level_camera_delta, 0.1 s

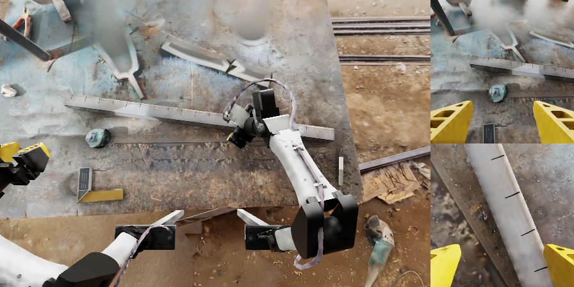R 95 721 226, -38 88 27, 49 -6 87, 84. L -439 508 103, 9 58 81, 99 -11 -3, 64. Camera 804, 2 98 22, 100 -2 0

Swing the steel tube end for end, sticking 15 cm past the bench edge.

R462493514504487503501 L514477503512502497501
